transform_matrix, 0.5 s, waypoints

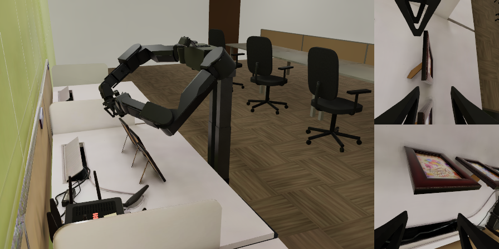R 541 -296 210, -22 41 -89, -14 89 44, 67. L 501 -146 260, -20 -72 -66, -93 -8 37, 43. Base. Camera 840 1625 839, -34 -87 -34, -93 37 0
right matrix: -0.966 -0.137 -0.218 0.541 -0.218 0.886 0.408 -0.296 0.137 0.442 -0.887 0.210; gripper: 0.067
left matrix: 0.317 -0.926 -0.204 0.501 -0.688 -0.077 -0.722 -0.146 0.652 0.369 -0.662 0.260; gripper: 0.043
base: 0.000 0.000 0.000

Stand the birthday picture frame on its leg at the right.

right matrix: -0.966 -0.137 -0.218 0.541 -0.218 0.886 0.408 -0.296 0.138 0.442 -0.886 0.210; gripper: 0.068
left matrix: 0.324 -0.925 -0.200 0.503 -0.689 -0.086 -0.720 -0.142 0.648 0.371 -0.665 0.259; gripper: 0.044
